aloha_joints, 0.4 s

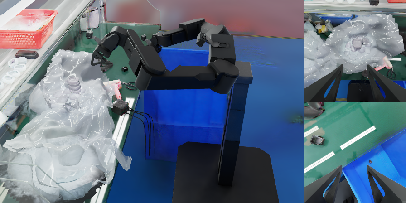R joints -53 67 62 -112 -79 -73 60, 421 -430 74, 38 -23 -90, -52 -85 0, 62. L joints 109 -35 -89 93 88 59 -71, 571 191 360, 64 1 -77, 2 -100 1, 61. Camera 103 1563 1107, 12 -82 -56, -99 -15 0
[1.906, -0.604, -1.547, 1.620, 1.544, 1.033, -1.243, 0.61, -0.919, 1.175, 1.075, -1.951, -1.374, -1.269, 1.044, 0.62]

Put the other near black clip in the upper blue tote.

[1.906, -0.604, -1.547, 1.620, 1.544, 1.033, -1.243, 0.62, -1.088, 1.053, 1.192, -1.863, -1.291, -1.285, 1.146, 0.63]
